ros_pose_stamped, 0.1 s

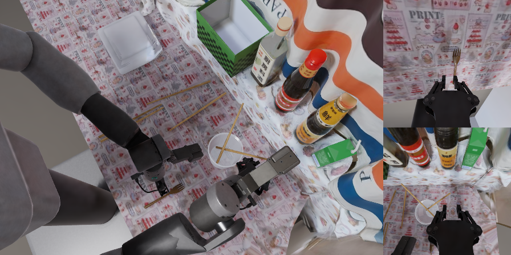R 474 -200 219, 64 6 -76, 7 -100 -2, 28. L 235 -87 46, -9 -15 -98, -2 -99 16, 21. Camera 262 -217 940, 16 26 -95, 86 -50 1
right_pose: {position: {x: 0.4736, y: -0.1995, z: 0.2190}, orientation: {x: -0.938, y: -0.031, z: -0.344, w: 0.022}}
right_gripper: {position: 0.0277}
left_pose: {position: {x: 0.2345, y: -0.0866, z: 0.0458}, orientation: {x: 0.996, y: -0.013, z: -0.043, w: 0.078}}
left_gripper: {position: 0.0210}

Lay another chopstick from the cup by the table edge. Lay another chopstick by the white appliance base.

right_pose: {position: {x: 0.4767, y: -0.1707, z: 0.2152}, orientation: {x: -0.965, y: -0.019, z: -0.262, w: 0.017}}
right_gripper: {position: 0.0261}
left_pose: {position: {x: 0.2719, y: -0.0384, z: 0.0540}, orientation: {x: 0.997, y: -0.024, z: -0.009, w: 0.067}}
left_gripper: {position: 0.0215}
